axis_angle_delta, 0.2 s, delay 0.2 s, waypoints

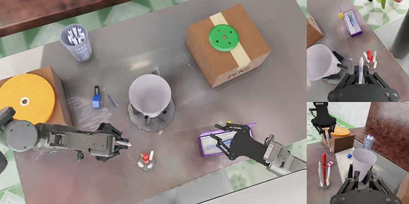R 218 -144 248, 73 66 -14, 68 -70 21, 18. L 266 77 226, -21 -73 -65, -88 43 -20, 9. Camera 117 51 1045, 27 -9 -96, -32 -95 0

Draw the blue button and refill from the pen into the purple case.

right position: 0.0 0.0 0.0; rotation: -0.34 -0.19 0.92 0.1; gripper: 1.8
left position: 0.2 -4.6 4.2; rotation: -0.64 0.62 0.46 24.9; gripper: 0.0
